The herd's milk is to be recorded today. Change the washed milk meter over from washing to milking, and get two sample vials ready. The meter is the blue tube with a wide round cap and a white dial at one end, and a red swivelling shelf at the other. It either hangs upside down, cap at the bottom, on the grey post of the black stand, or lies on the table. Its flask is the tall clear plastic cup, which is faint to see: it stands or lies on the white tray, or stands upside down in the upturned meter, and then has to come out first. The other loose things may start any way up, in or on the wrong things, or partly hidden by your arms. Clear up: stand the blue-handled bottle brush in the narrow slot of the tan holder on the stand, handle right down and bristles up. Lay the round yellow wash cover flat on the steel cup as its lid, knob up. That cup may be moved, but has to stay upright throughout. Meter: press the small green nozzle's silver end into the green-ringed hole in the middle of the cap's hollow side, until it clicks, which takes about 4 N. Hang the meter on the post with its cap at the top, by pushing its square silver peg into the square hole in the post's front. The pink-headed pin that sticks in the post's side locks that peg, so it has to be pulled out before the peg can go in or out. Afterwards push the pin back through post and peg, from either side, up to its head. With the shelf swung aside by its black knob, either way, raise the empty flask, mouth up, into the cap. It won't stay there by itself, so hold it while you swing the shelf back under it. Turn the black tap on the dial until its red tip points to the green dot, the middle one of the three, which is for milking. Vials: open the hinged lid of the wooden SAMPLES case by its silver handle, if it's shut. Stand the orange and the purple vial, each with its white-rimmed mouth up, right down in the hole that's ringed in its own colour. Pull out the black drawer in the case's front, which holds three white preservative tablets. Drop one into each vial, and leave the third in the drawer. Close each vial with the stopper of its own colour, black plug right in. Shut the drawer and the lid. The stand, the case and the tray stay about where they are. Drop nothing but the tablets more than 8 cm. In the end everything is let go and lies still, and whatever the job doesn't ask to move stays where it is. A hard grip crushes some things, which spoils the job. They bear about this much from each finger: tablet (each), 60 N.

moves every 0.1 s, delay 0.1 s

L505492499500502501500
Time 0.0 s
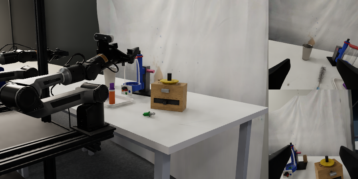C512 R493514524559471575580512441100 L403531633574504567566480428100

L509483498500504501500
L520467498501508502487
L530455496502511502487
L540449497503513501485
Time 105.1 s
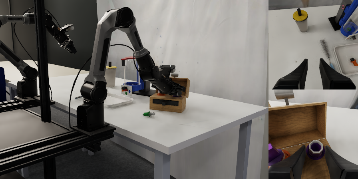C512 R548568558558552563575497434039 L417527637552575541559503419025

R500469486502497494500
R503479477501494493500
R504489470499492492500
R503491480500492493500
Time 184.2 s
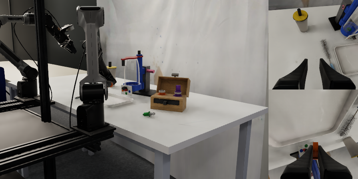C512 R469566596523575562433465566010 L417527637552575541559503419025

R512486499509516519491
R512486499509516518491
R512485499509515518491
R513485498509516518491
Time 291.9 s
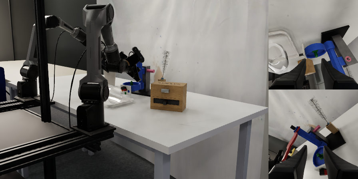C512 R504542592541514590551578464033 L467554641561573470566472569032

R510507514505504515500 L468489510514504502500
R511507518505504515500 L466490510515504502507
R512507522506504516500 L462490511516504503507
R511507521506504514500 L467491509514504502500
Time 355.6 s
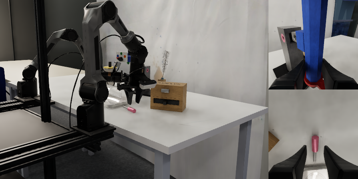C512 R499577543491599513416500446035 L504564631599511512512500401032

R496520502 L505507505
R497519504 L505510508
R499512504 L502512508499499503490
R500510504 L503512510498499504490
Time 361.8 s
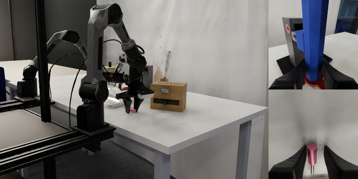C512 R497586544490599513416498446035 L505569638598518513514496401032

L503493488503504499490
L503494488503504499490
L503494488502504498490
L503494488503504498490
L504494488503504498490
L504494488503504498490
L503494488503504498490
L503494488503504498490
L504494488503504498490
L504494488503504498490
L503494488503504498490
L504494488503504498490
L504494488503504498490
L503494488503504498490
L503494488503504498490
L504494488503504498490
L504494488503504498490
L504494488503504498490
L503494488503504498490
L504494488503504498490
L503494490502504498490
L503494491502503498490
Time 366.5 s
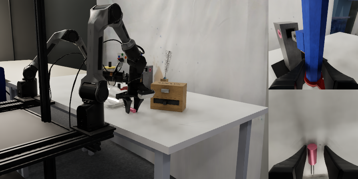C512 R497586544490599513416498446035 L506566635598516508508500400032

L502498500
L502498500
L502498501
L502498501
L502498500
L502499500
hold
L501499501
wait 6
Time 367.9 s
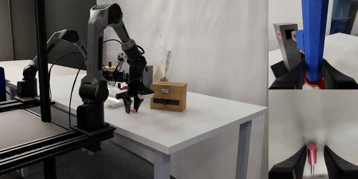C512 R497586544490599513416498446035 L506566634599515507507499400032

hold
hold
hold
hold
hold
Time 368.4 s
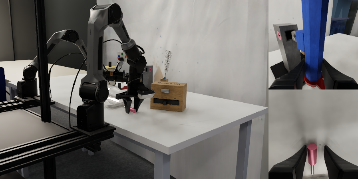C512 R497586544490599513416498446035 L507565634599514507507499400032

hold
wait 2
R500501500500500500465 L500501502500499501490
R500500500500500500465 L500501504500498502490
R500500500500500500481 L501501506
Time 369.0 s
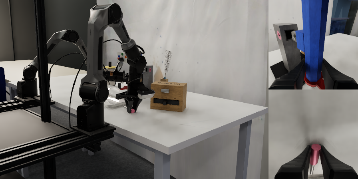C512 R497586544490599513416498446019 L507566634599515507507499400032

R500500500500500500483 L502502508
R500500500500500500483 L502502507
R500500500500500500483 L501503506
L499505504
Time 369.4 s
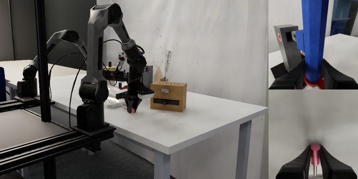C512 R497586544490599513416498446018 L508565635599514507508499400032

L499505504499499503490
L499505504
L499505503
L498504504
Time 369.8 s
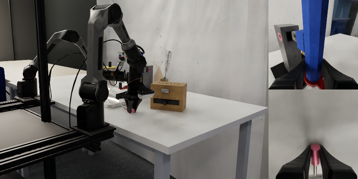C512 R497586544490599513416498446018 L508565635599515507508499400032

L498504504
L498504503
L499504503
L499504503
L498504503
L499504503
L499504503
L498504503
R500495500 L498504503
R500489500 L499504503
R501478503501500500490 L499504503
R503468505502500499490 L499504503
R509462516506498495490 L499504503
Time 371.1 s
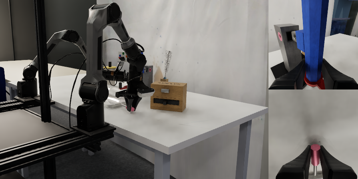C512 R497583544489598514416498446018 L508565635599515507508499400032

R514460525509497491490 L498504503
R518459536512495488490 L499503503
R520459543515495485490 L499501503
R522458546516495484490 L499501502
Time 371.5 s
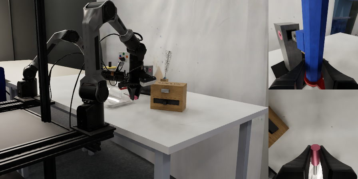C512 R501572553497597523418511443018 L508566636598516508508499400032

R524456548517495483490 L499501502
R526454548518496482490
R527453548519497482490
R528454546519497482490
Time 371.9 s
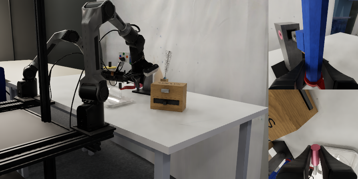C512 R507560568511591539425533443018 L508566636598516508508499400032

R530454546519498482490
R532457544518498481490
R534460543517498480490
R534465539516499481490
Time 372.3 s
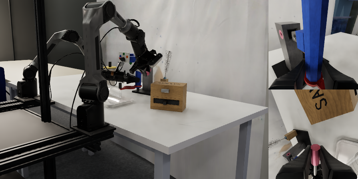C512 R517548582526579556434557451018 L508566636598517508508499400032

R533468536516499481490
R526475528512499485490
R527476528512499484490
R529476530513499482490
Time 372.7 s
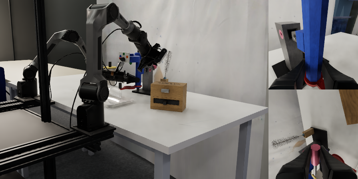C512 R526542592537565566444573460018 L507566636598517508508499400032

R524479524511499485490
R524480526513498483490
R524481530514498482490
R523483535517497480490
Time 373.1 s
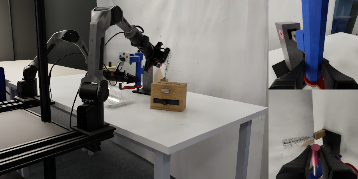C512 R534540600546552572456584468018 L507566636598517508508499400032

R518485537519496480490
R510488537519496479490
R503491537519495479490
R496495535518496479490
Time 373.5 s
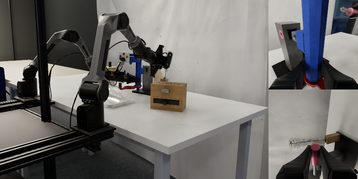C512 R539542610551530580475595481018 L507566636598517508508499400032

R493497531518497481490
R495493521514498486490
R499493517510499490490
R502493516508499492490
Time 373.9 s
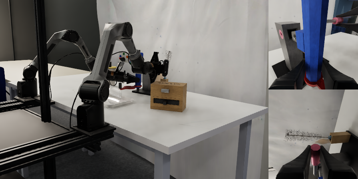C512 R537547620551511585491599493018 L507566636598517508508499400032

R503494516507500493490
R502492511506500495490
R503491509505500496490
R504489509504500497490
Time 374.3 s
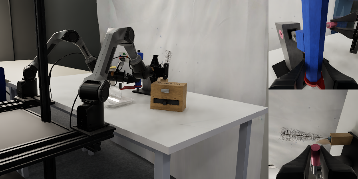C512 R538550623551506586495600496018 L507566636598517508508499400032

R505489509504500497490
R505490509504500497490
R505492508503500497490
R504493508503500497490
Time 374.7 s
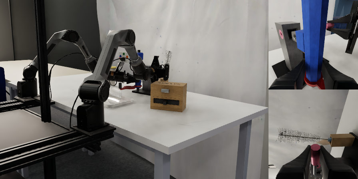C512 R539551625551505586495600497018 L507566636598517508508499400032

R504491507503500497490
R502489506503500497490
R502487504503500497490
R501486503503500497490
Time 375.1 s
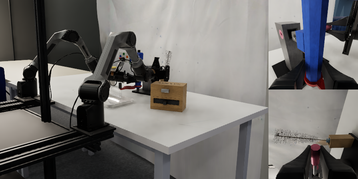C512 R540553627551505586495600497017 L507566636598517508508499400032

R501486502503500498490
R501487502503500498490
R501487502503500498490
R501487502503500498490
R501487502503500498490
R501487502503500498490
R501488502502500498490
R501490501
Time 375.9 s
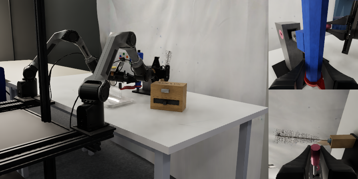C512 R540552627551504586496600498018 L507566636598517508508499400032

R500492501
R500494500
R500494500
R500494500
R500494500
R500494500
R500494500
R500495500
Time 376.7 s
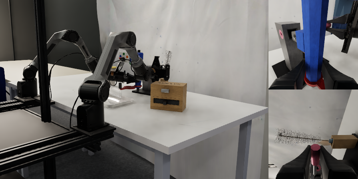C512 R540551627551503586497600499018 L507566636598517508508499400032

R500497500
R500498500
R499498501
R500498501
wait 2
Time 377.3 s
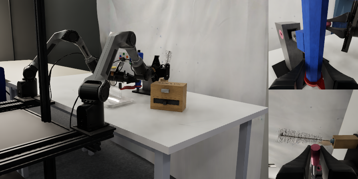C512 R540550628551502586497600499018 L507566636598517508508499400032

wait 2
L500500501
L501500501
L502499503
L502499504
L504499505
L505498505
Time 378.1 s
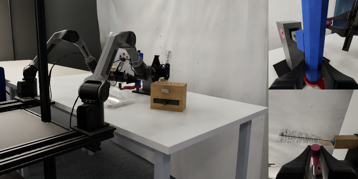C512 R540550628551502586497600499018 L507567637598517509509499400032

L506498505
L506499505
L505501503
L504501502
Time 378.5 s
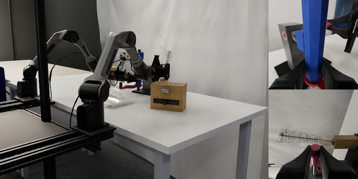C512 R540550628551502586497600499018 L508566638598517508509499400032

L503501501
L503501501
L503501501
L503501501
L503501501
L503501501
L502501501
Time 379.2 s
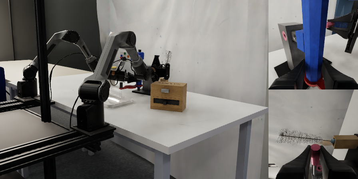C512 R540550628551502586497600499018 L509566639598517508509499400032

hold
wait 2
R500501501 L501500501
R501501503 L502500501
R502503505 L503500503
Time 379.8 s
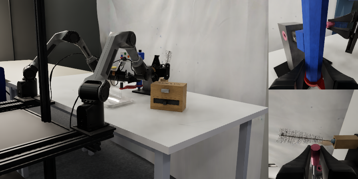C512 R540550628551502586497600500018 L509566639598517508509499400032

R503506507 L504500504
R504511508 L505500505
R505515509499500500490 L505500505
R505516509 L505500505
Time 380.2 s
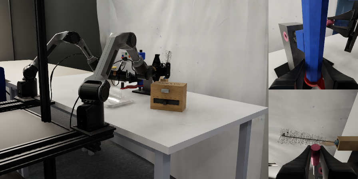C512 R541549630551500586499600501018 L511566641598517508509499400032

R504515508 L505500505
R502512505 L503500504
R502512505 L503500503
R503512505 L503500503
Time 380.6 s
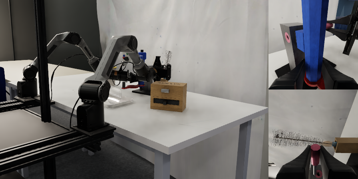C512 R542551633551500586499600501018 L512566642598517508509499400032

R503513505 L504500503
R502512503 L504500504
R501510501 L504499504
R500508501 L503500503
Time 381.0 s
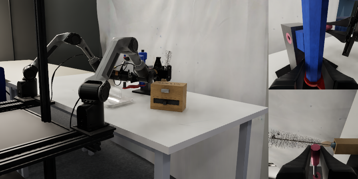C512 R543552634551500586499600501018 L513566643598517508509499400032

R500507500 L502500501
R500508500 L502500501
R501508500 L502499501
R500508500 L502499501
R500508500 L502500501
R500508500
R500508500 L502499501
R500508500
R501507500
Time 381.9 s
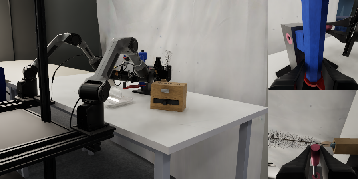C512 R543553634551500586499600501018 L513566644598517508508499400032

R500505500
hold
hold
hold
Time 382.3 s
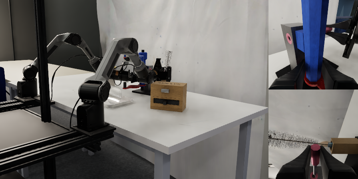C512 R543554634551501586498600500018 L514566644598517508508499400032

hold
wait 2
R500500501
R500499502
R499499503
